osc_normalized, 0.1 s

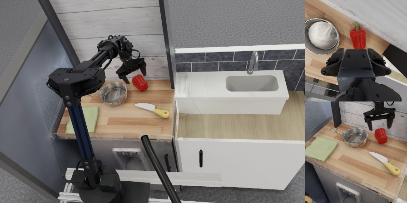R 377 -24 87, 7 -9 -99, 52 -85 11, 56. Camera -195 -254 715, 58 20 -79, 13 -98 -15

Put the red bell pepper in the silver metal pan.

[0.012, -0.003, -0.013, -0.001, -0.001, 0.019, -1.00]
